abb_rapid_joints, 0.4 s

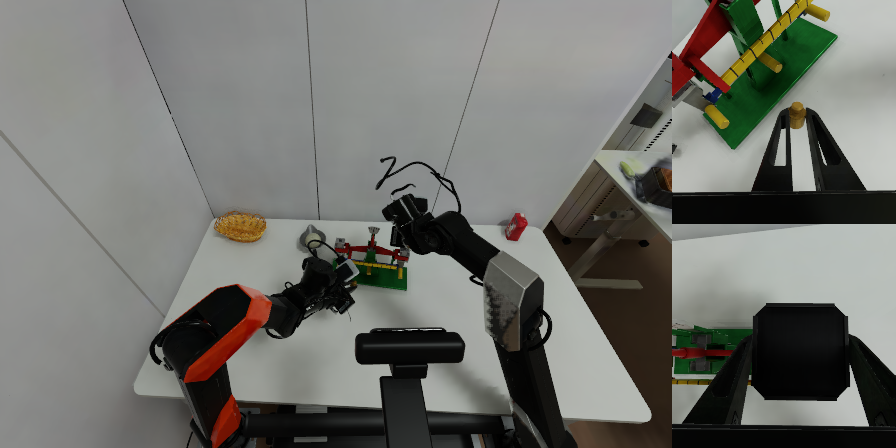R joints 41 127 -128 58 -30 38, 409 -90 183, 69 -7 -72, -11 -99 -1, 66. L joints -40 101 -39 -33 -7 17, 310 61 104, 61 -62 -50, -78 -59 -21, 13. Camera -125 74 773, 70 4 -71, 5 -100 -1
T_ROB_R: MoveAbsJ [41.1,126.8,-128.4,58.3,-29.7,37.6], vmax, fine, tool0;
T_ROB_R: g_MoveTo 65.9;
T_ROB_L: MoveAbsJ [-40.4,101.2,-38.9,-32.7,-7.4,16.7], vmax, fine, tool0;
T_ROB_L: g_MoveTo 13.1;

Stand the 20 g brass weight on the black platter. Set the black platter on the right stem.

T_ROB_R: MoveAbsJ [42.3,126.1,-123.6,54.6,-30.6,38.8], vmax, fine, tool0;
T_ROB_R: g_MoveTo 25.3;
T_ROB_L: MoveAbsJ [-43.0,112.3,-37.8,-59.9,-14.9,3.1], vmax, fine, tool0;
T_ROB_L: g_MoveTo 0.0;
